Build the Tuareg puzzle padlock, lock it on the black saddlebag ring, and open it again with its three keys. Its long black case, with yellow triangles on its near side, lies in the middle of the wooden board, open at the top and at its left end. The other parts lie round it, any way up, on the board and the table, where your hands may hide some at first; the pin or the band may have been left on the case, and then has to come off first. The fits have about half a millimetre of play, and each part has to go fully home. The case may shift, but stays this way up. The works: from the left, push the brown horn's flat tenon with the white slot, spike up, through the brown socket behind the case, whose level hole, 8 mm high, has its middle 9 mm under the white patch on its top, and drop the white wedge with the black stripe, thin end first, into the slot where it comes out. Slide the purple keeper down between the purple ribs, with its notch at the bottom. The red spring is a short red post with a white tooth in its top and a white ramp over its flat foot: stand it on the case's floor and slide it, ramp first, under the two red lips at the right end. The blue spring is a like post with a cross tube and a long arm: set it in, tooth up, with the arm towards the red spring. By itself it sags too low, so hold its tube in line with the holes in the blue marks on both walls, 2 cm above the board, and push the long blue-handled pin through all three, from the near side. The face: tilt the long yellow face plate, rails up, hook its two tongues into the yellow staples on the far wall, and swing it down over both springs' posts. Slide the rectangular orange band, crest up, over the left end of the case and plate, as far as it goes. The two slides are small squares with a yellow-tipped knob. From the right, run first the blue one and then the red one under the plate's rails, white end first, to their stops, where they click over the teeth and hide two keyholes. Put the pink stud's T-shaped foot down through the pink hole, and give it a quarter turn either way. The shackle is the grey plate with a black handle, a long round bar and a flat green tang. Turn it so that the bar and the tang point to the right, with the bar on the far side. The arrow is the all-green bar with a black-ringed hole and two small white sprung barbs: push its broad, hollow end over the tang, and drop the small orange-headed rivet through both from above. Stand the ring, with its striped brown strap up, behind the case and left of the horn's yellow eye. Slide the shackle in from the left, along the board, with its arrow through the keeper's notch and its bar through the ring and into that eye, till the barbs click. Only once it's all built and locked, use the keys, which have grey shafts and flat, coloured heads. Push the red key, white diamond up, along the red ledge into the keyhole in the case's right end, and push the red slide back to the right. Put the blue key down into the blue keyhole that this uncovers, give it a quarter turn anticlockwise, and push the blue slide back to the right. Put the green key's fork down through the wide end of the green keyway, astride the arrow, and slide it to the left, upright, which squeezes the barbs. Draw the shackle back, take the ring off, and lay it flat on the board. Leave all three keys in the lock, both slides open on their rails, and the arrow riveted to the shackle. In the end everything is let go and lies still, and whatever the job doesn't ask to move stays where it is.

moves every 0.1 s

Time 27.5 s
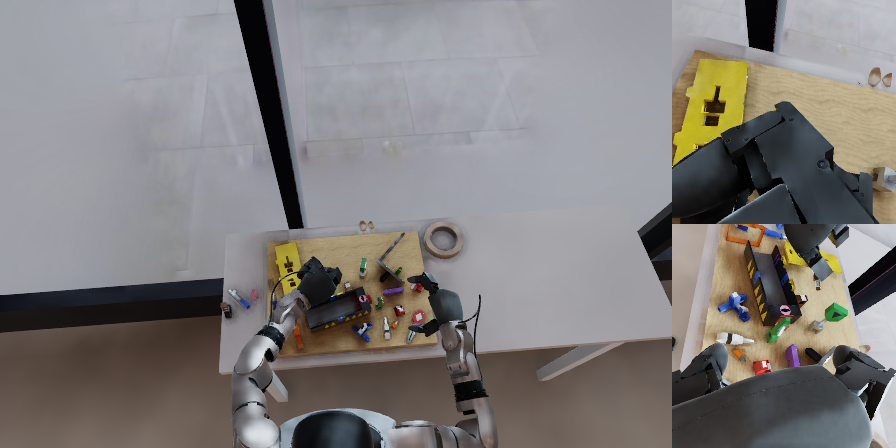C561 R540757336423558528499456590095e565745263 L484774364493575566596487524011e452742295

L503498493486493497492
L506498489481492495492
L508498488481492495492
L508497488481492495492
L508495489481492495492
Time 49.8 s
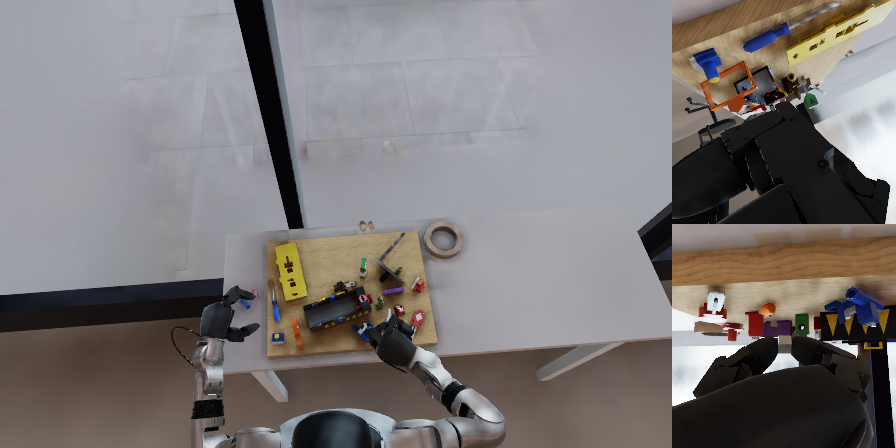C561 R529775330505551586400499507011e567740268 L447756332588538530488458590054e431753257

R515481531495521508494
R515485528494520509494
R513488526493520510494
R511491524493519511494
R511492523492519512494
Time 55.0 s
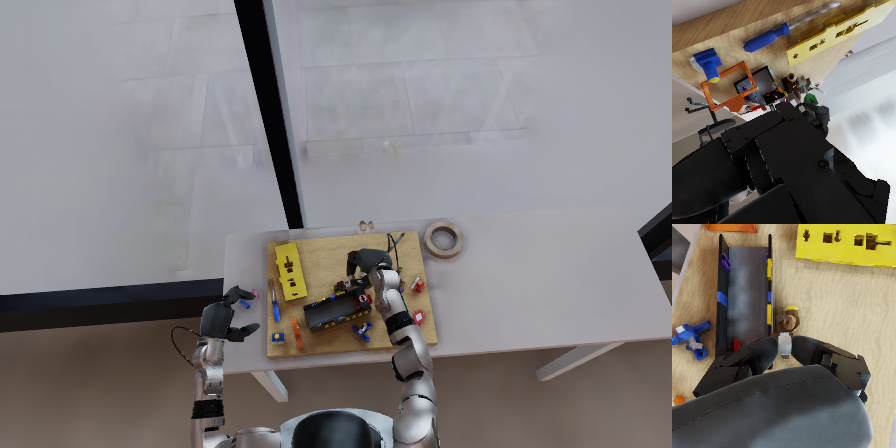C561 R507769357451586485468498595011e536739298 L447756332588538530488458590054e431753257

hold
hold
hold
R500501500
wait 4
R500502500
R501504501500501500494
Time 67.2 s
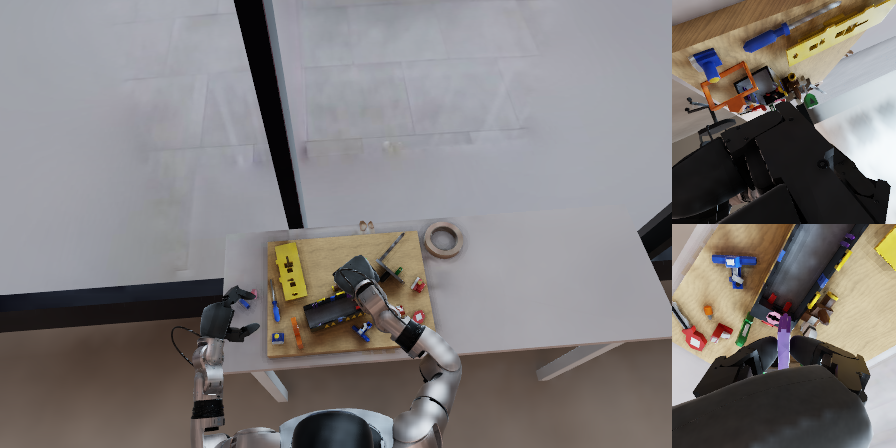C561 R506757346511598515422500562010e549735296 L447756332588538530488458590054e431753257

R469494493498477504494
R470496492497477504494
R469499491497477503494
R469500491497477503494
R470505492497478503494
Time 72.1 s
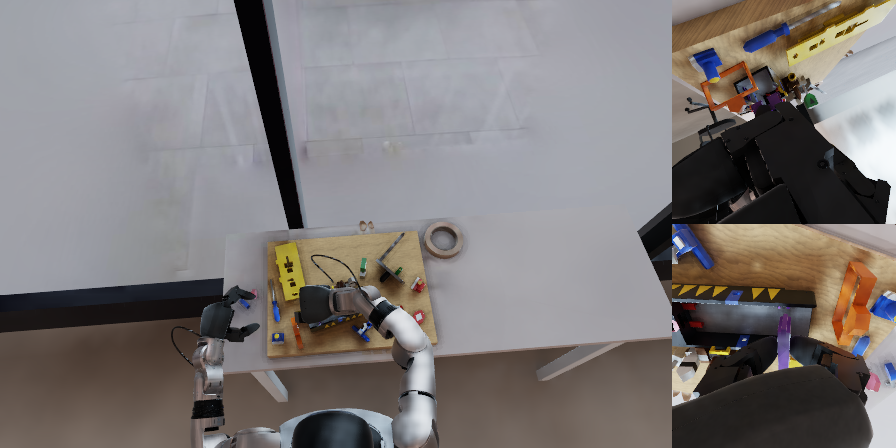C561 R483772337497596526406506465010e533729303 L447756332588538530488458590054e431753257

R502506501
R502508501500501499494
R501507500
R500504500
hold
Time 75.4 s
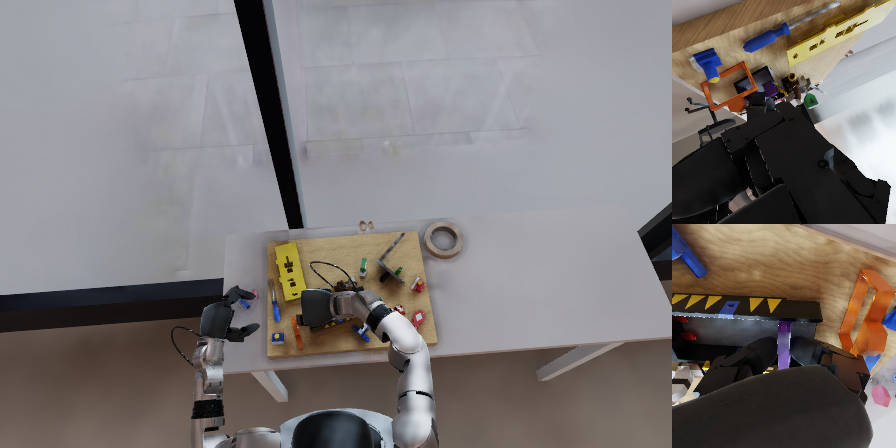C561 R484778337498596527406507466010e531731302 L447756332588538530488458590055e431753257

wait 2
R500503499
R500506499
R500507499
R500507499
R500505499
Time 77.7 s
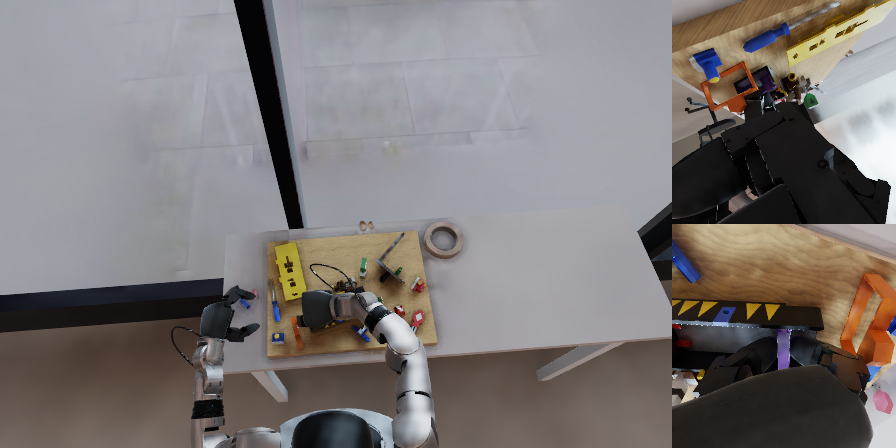C561 R483781337497596526406506465011e530732302 L447756332588538530488458590055e431753257

R500500501500500499513
R501499502501501500509
R500496503502501501507
R499496503502500501506
R499497504501501500505
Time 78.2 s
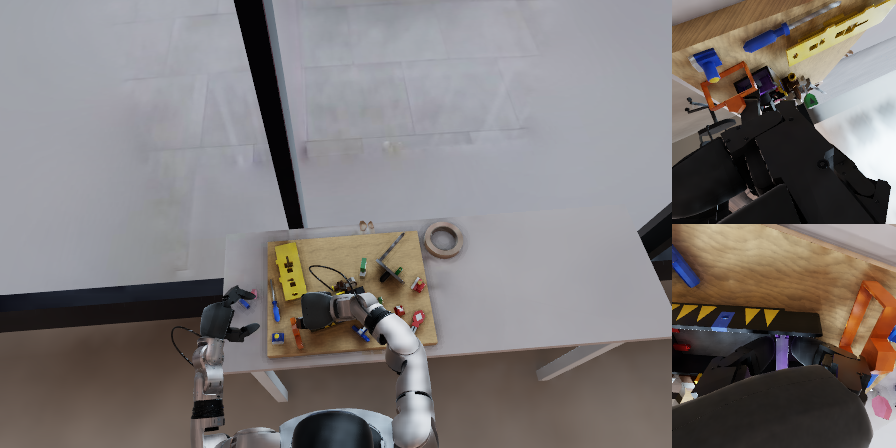C561 R484781336497597526407507465016e530732302 L447756332588538530488458590055e431753257

R500497504501501500505
R500497502501500500505
R500498501
R499498501
hold
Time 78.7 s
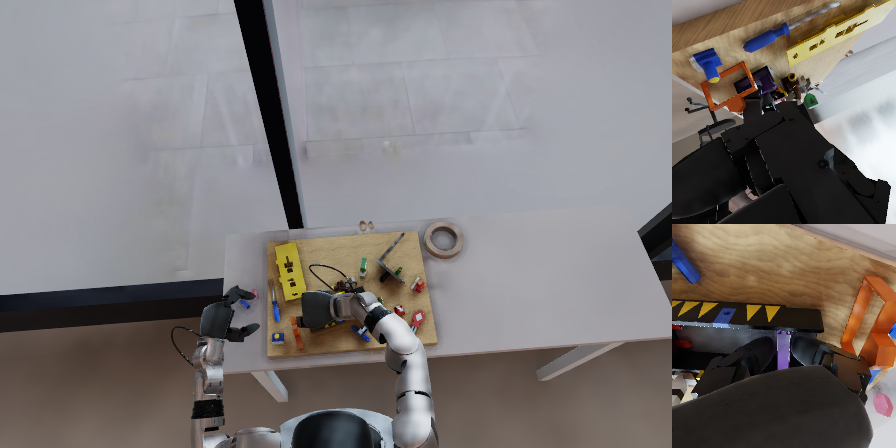C561 R483781337498596527407507465016e530732302 L447756332588538530488458590055e431753257

hold
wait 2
R500488498
R500477497
R510469495501500502510
R522468495502500503510
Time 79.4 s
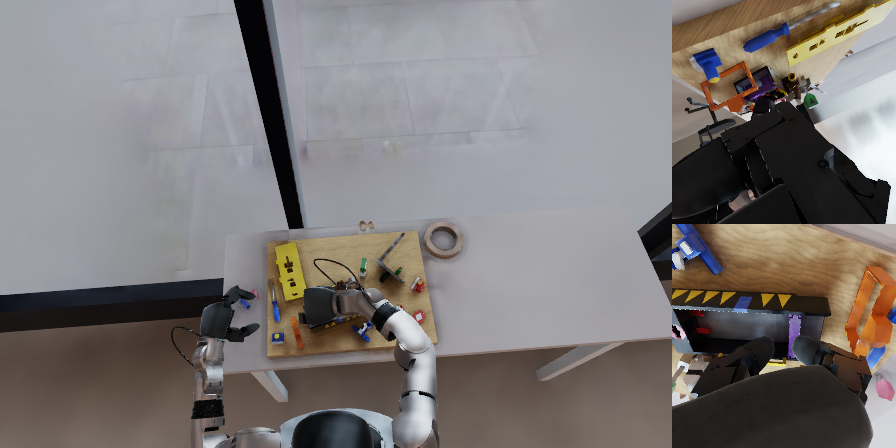C561 R487773338499596529406509467018e536729302 L447756332588538530488458590055e431753257

R531474495503500504509
R529480493503499505507
R528485495503499504506
R529487497503499505505
R532490498504499505505
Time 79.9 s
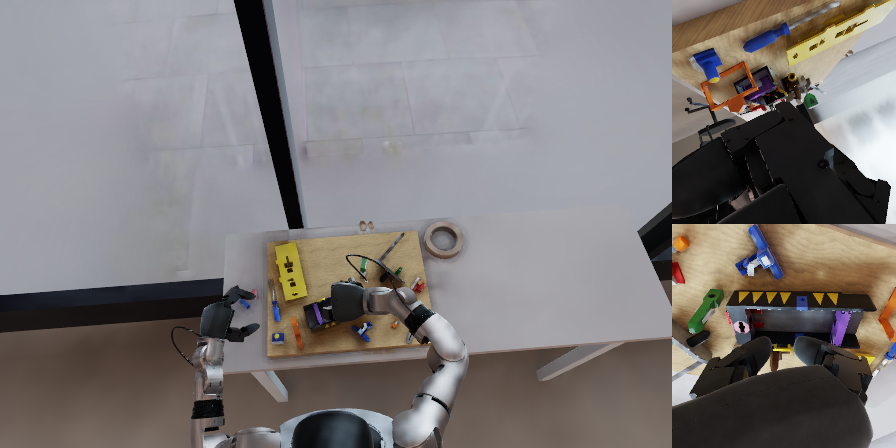C561 R503765337495594534405506469021e551726298 L447756332588538530488458590055e431753257

R533493498504500504505
R534498498504500503505
R536502499504500504505
R535505500504500503505
R535509501505500503505
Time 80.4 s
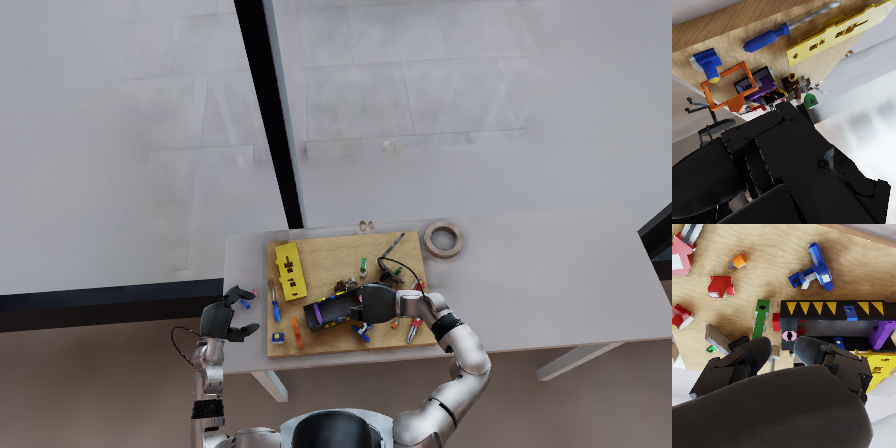C561 R518765337490591540405503469022e560724291 L447756332588538530488458590055e431753257

R535513502505501503505
R535515502504502502500
R524511501503501501500
R521510500
R520510499502501501500
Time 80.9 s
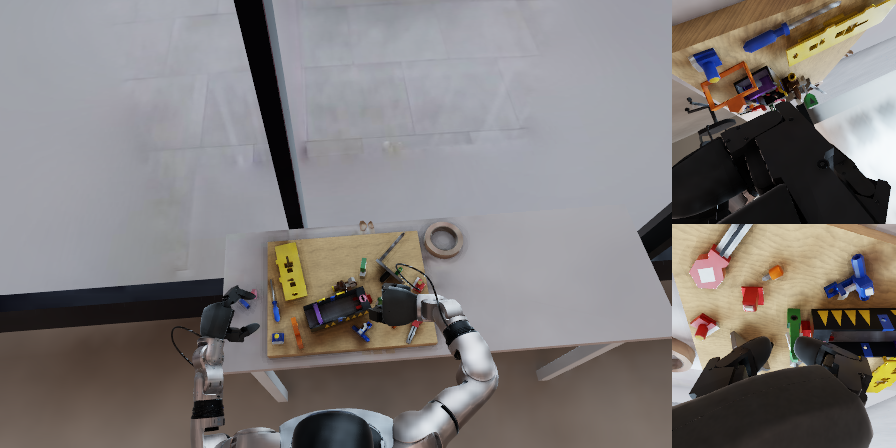C561 R528769338486588545405501469022e563725288 L447756332588538530488458590055e431753257

R521511499
R519510499
R516509499501502500500
R513509498
R512508498
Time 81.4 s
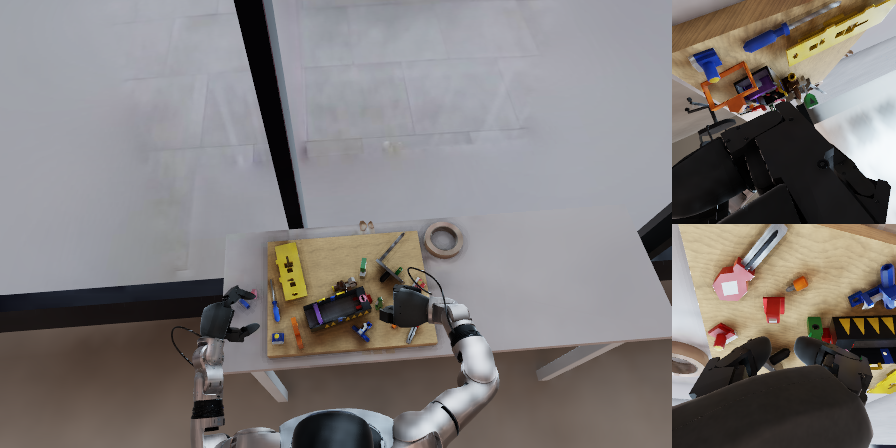C561 R534772339486587548404500471022e564726287 L447756332588538530488458590055e431753257

R512507498
R512507498
R510507498500501500500
R508506497
R505505497
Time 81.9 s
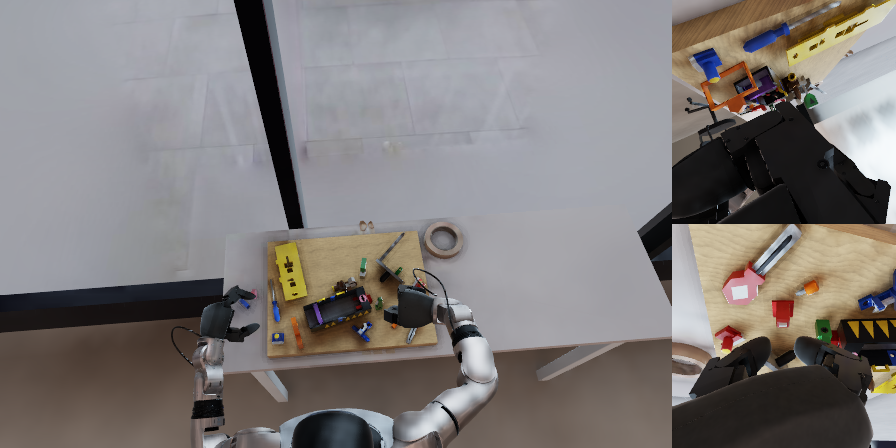C561 R537773339485586549404500471022e563727287 L447756332588538530488458590055e431753257

R504504497
R505504497
R505504497
R504503498
R502502499
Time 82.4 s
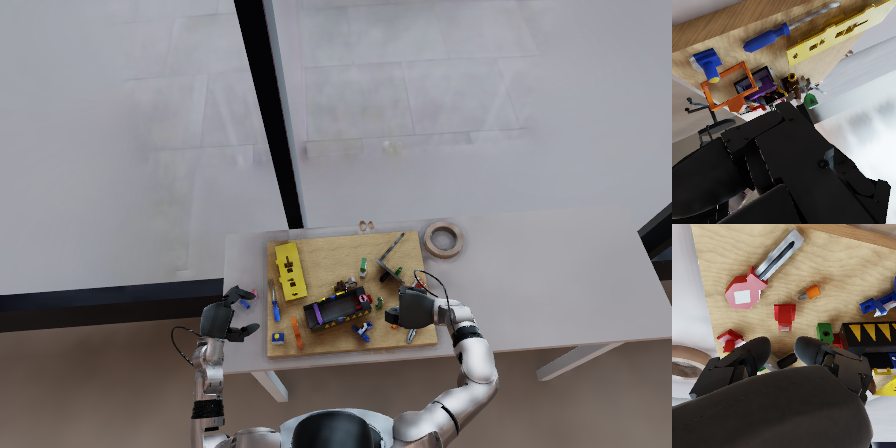C561 R537774338486586548404500471022e564727287 L447756332588538530488458590055e431753257

hold
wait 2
R499506498500500499507
R497512496500500499507
R496510497500500500507
R496509500500500500506
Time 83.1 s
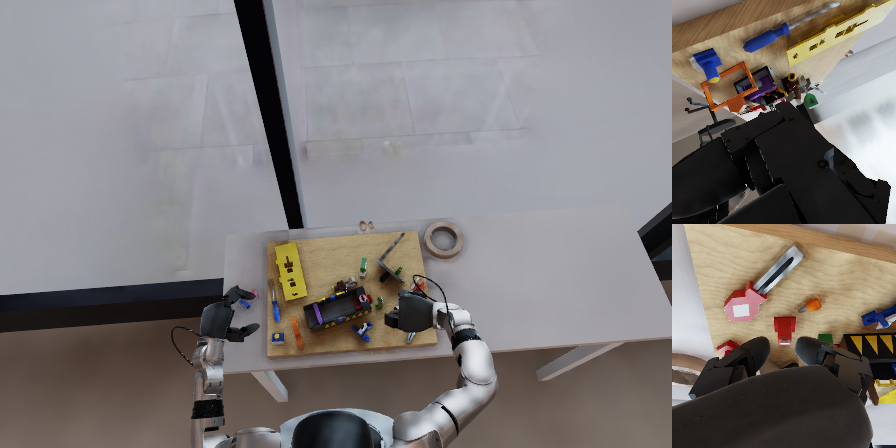C561 R537777337487587548404501472024e563729287 L447756332588538530488458590055e431753257

R497509502500500500505
R499510503500500500505
R500506502500500500505
R500506501500500500505
R499506502500499500505
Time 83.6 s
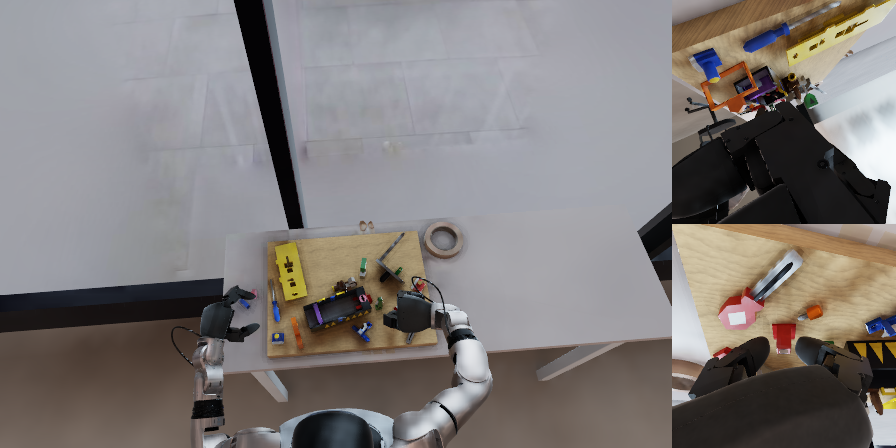C561 R537780338487587548404501472025e561731288 L447756332588538530488458590055e431753257

R498507502500499500505
R500506502500500499490
R499503502501500500489
R498501501501499500478
R498500500500499500480
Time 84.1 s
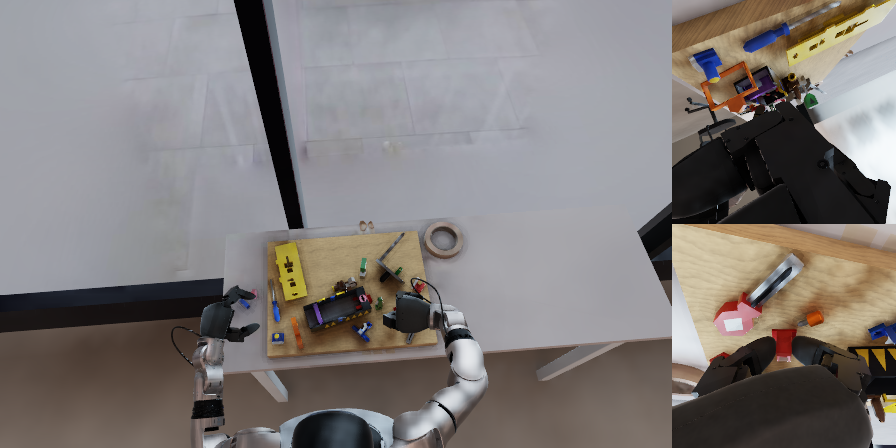C561 R537782339487587548404501472014e560732289 L447756332588538530488458590055e431753257

R498500500500499500490
R499500500500499500491
R499500500500499500491
hold
hold
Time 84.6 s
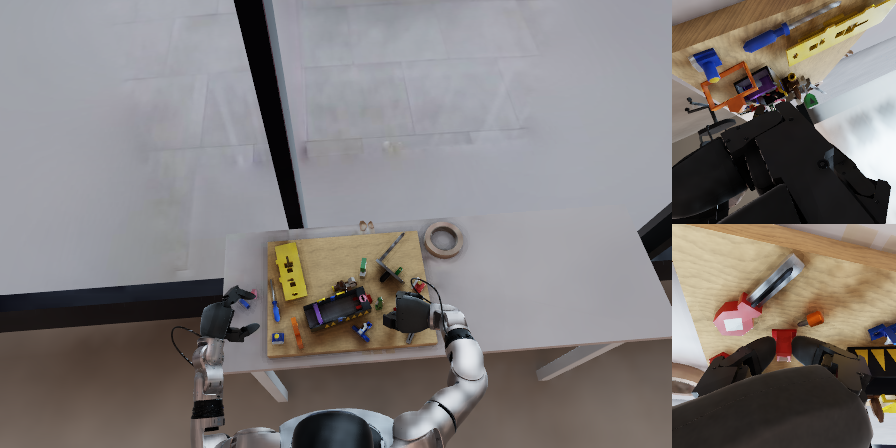C561 R537782338487587548404501472014e560732288 L447756332588538530488458590055e431753257

hold
R498486500500501500491
R497472499
R489454497500505502491
R481444496501509503491
R471446491501515504491
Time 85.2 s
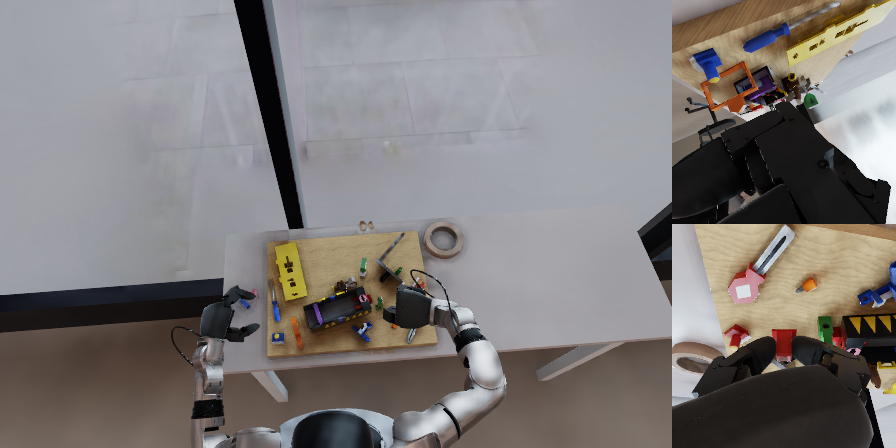C561 R536768337494587549402504481014e567725284 L447756332588538530488458590055e431753257

R465453488500518504491
R462466487500521504491
R463473489502522504491
R466482488502523503491
R468486489502524503491
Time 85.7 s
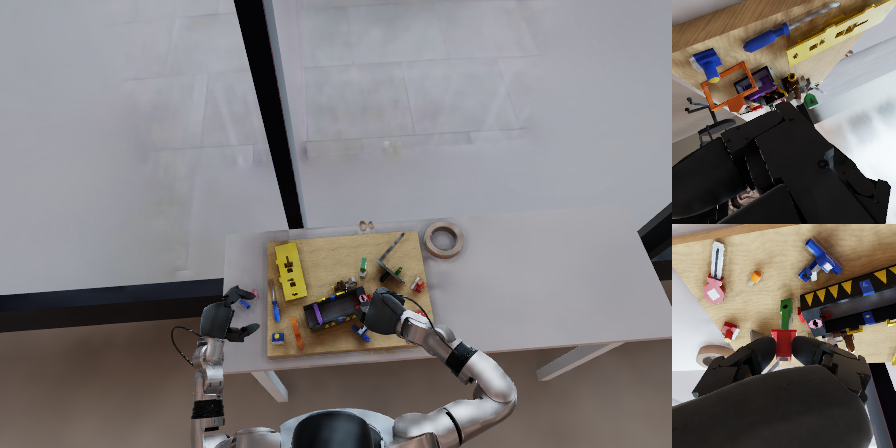C561 R521758331508588548401503512014e569725280 L447756332588538530488458590055e431753257

R469490489502525502491
R471493489502525501491
R474499488502525500491
R475503488502525500491
R476511490503525500491
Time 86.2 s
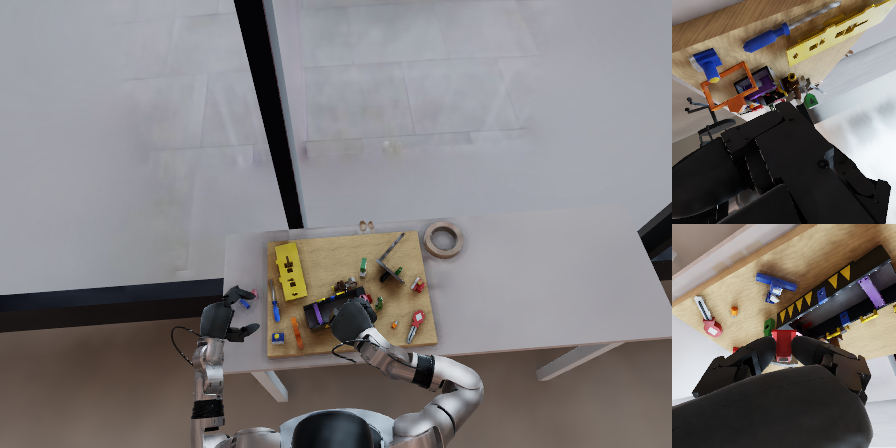C561 R506759325523588541411502545014e557740285 L447756332588538530488458590055e431753257

R476518490503524500491
R487515495503517499491
R493521496503513499491
R495526497502510499491
R491529496501509500491
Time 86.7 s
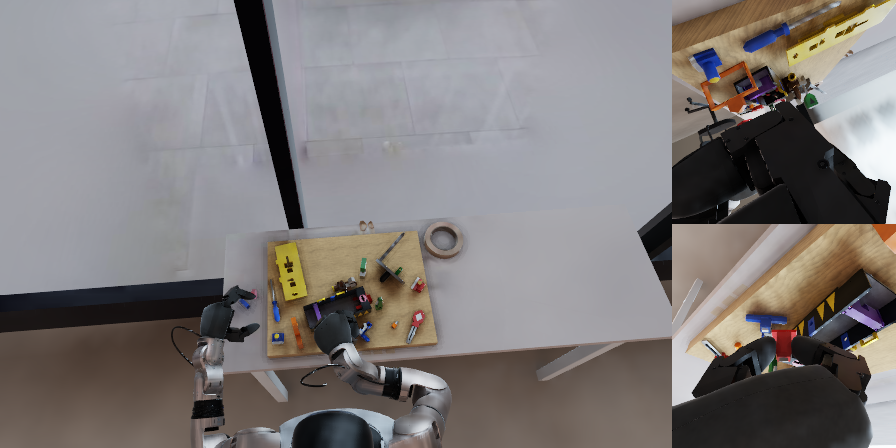C561 R499769322534587536424503565014e544751284 L447756332588538530488458590055e431753257

R493523498502507500491
R496519498502505500491
R497515499502502501491e495500502
R497512499e497497506
R496511498
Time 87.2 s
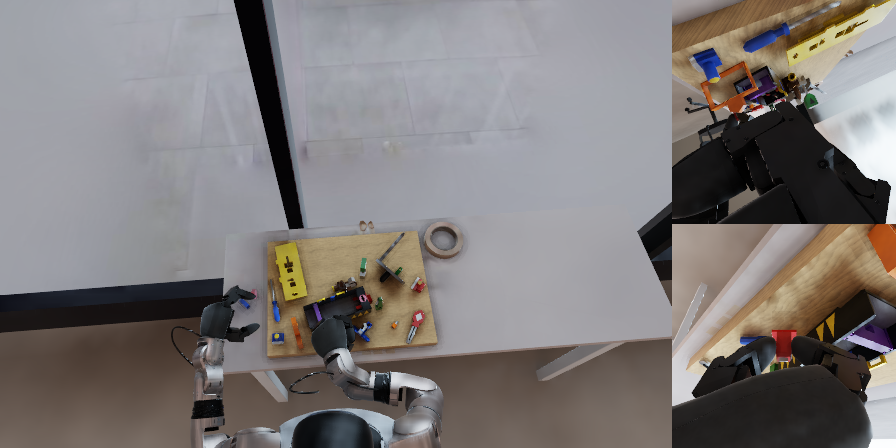C561 R498777322537586536427502569014e540753283 L447756332588538530488458590055e431753257

R498510496500501501491
R497508497
R497505497
R497505499e498497506
R497505499e498496507
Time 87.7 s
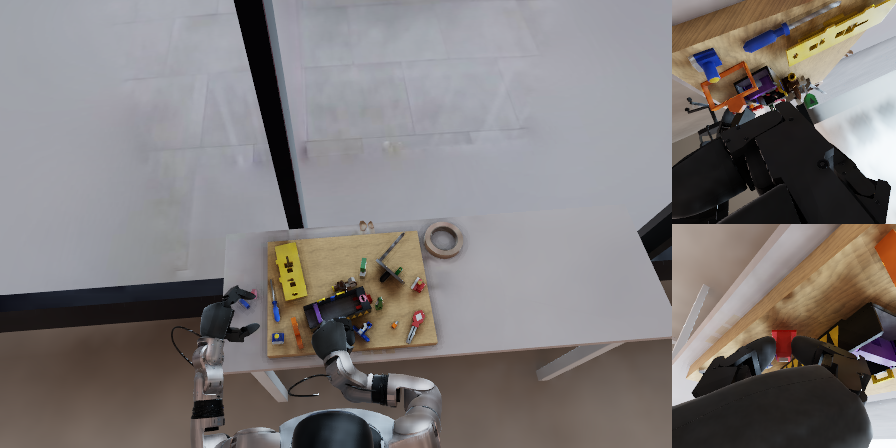C561 R498781322537586536428503569014e539753283 L447756332588538530488458590055e431753257

R497505498
R498503496
R498500498
R497499498
R497499498
R497499498
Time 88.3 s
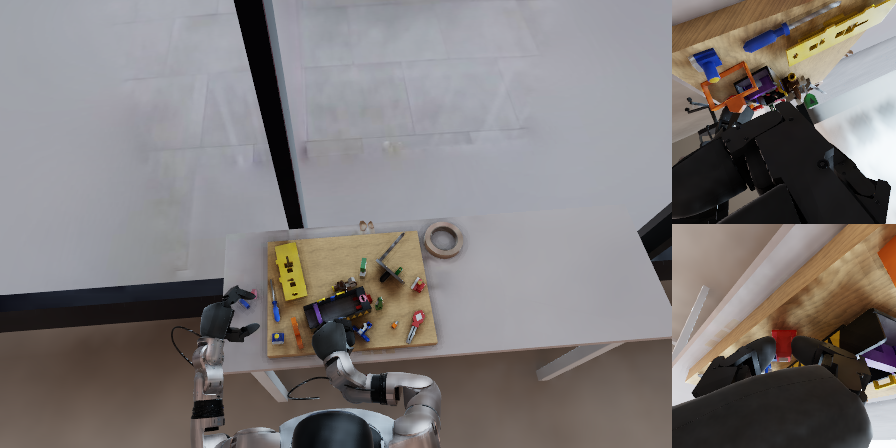C561 R498782322537586535428503570014e539752284 L447756332588538530488458590055e431753257

R498499498
R498499499
R498499499
hold
hold
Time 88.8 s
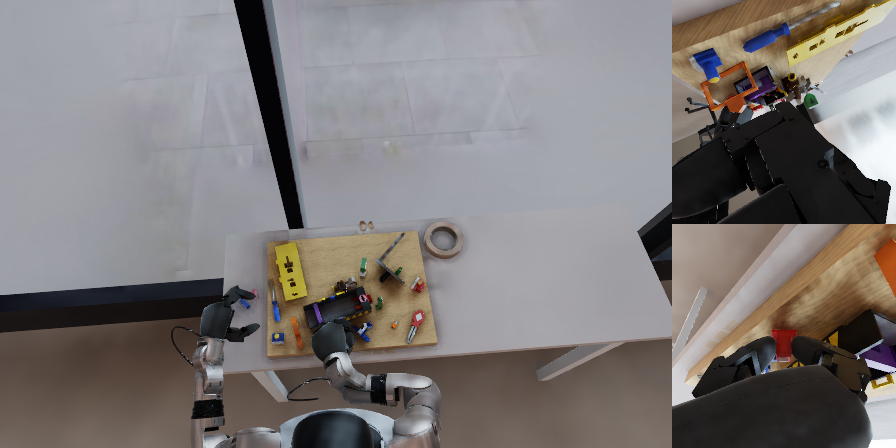C561 R497782322536586536428502569014e539752284 L447756332588538530488458590055e431753257

hold
R500501500
hold
hold
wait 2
R500501500500500500518
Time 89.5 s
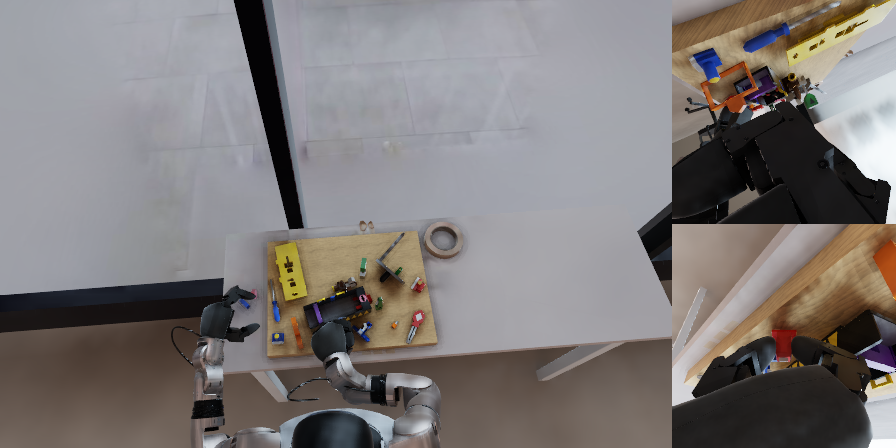C561 R497782322536586536428501569014e539753284 L447756332588538530488458590055e431753257

R500501500500500501518
R500501500500500501514
R501500500500501500509
R501500500500501500507
R501500500500500500506
